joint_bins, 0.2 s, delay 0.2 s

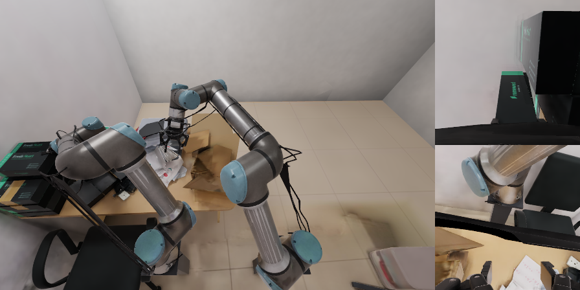R joints 123 -50 43 -58 -63 21, 404 267 304, -56 18 -81, -4 97 24, 60. L joints -42 -122 -82 -155 -154 90, 392 895 276, -37 93 0, 0 0 -100, 47. Camera -120 53 987, 64 -1 -77, -1 -100 1

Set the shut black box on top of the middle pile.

128 128 128 128 128 128 176 128 128 128 128 128 128 21
